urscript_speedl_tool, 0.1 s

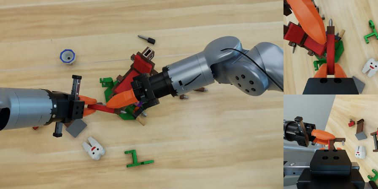R -60 520 143, -90 36 -25, 27 90 33, 26. L -111 537 141, 50 83 24, -16 36 -92, 12. Camera 756, 0 95 30, 100 0 0

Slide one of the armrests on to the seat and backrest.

speedl(in_tool([0.002, 0.007, -0.036, -0.02, 0.02, -0.02]), a=5) # right
rq_move(179) # right
speedl(in_tool([0.000, 0.000, 0.000, 0.00, 0.00, 0.00]), a=5) # left
rq_move(255) # left
